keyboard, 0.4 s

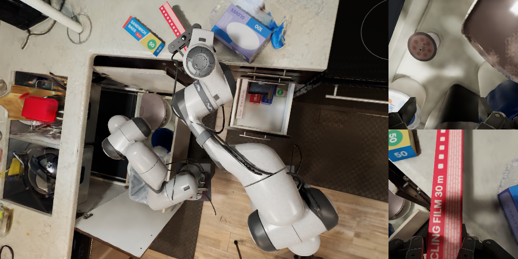R -178 770 265, -23 91 34, 84 1 54, 44. L -767 1393 -97, 3 96 -27, 91 9 42, 88. Camera 1775, -24 97 -1, 97 24 0

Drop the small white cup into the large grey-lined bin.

R> a4 f18 w21 x39 L> a20 f24 s9 q5
